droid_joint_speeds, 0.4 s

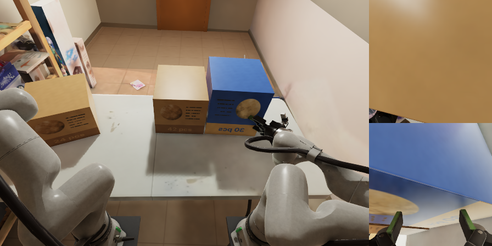R joints 68 -85 -117 -150 -29 187 -14, 541 -393 134, 81 51 -28, 3 -51 -86, 91. L joints 55 50 -9 -73 -33 128 143, 595 832 131, 51 -22 -83, -83 -36 -42, 90. Camera -230 22 919, 69 -4 -72, -1 -100 5

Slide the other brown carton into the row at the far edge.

[0.10, 0.01, 0.07, 0.09, 0.05, 0.00, 0.05, 0.00, -0.05, -0.03, -0.04, -0.05, 0.00, 0.01, 0.02, 0.01]
